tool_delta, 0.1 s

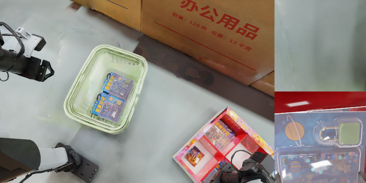R 291 721 -92, -7 99 -12, -73 -13 -67, 66. L -334 545 278, 12 94 31, 95 -1 -32, 82. Camera 783, 0 94 34, 100 0 0

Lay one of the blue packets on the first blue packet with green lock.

R504492506497509502489 L500500500500500500501
